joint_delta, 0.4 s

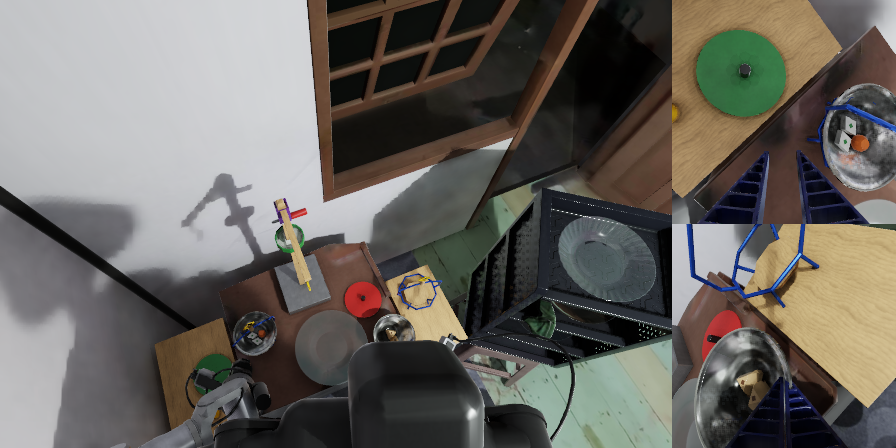R joints 19 -28 33 -105 33 23 11, 280 -170 68, 77 12 -63, -35 -74 -57, 4. L joints 9 67 -44 -130 -2 70 -51, 207 359 114, 40 30 -87, 89 -35 29, 27. Camera 48 59 1342, 46 -1 -89, -4 -100 -1

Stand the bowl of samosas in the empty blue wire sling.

R515460512401453562467496 L418412439576460664583515
